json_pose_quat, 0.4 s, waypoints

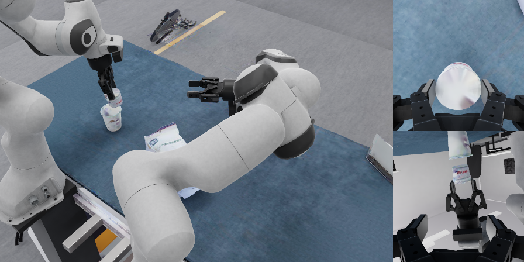R 516 65 170, -58 81 -1, -80 -57 16, 68. L 346 277 164, 9 -13 -99, -73 -68 2, 52. Camera -296 -593 963, 57 45 -69, 62 -79 0
{"right": {"position": [0.516, 0.065, 0.170], "rotation": [0.272, -0.602, 0.374, 0.651], "gripper": 0.068}, "left": {"position": [0.346, 0.277, 0.164], "rotation": [0.039, 0.915, -0.395, 0.068], "gripper": 0.052}}

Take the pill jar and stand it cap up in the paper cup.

{"right": {"rotation": [0.272, -0.602, 0.375, 0.650]}, "left": {"position": [0.335, 0.287, 0.165], "rotation": [0.002, 0.919, -0.394, -0.001], "gripper": 0.012}}
